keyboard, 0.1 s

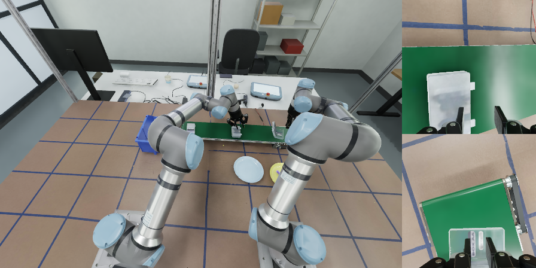R 587 777 755, 8 100 -3, -32 0 -95, 21. L 280 806 769, 42 91 -4, 91 -42 -7, 39. Camera 936, 1 75 66, 100 -2 0

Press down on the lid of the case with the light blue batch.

L> d1 f1
